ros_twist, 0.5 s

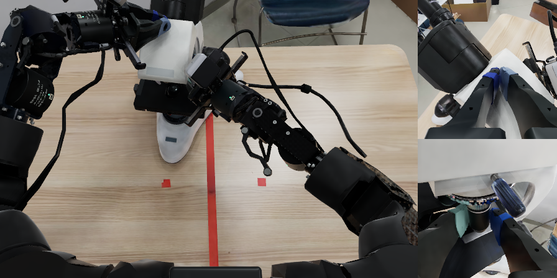R 441 48 221, 73 64 -26, 69 -64 34, 21. L 437 78 350, 45 -82 -36, -88 -48 0, 0. Camera -1 13 801, 45 -1 -89, -1 -100 0

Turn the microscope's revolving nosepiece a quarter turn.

right_twist: {linear: {x: 0.017, y: -0.007, z: 0.006}, angular: {x: -0.20, y: 0.04, z: 0.55}}
right_gripper: {position: 0.011}
left_twist: {linear: {x: 0.000, y: 0.000, z: 0.000}, angular: {x: 0.00, y: 0.00, z: 0.00}}
left_gripper: {position: 0.000}
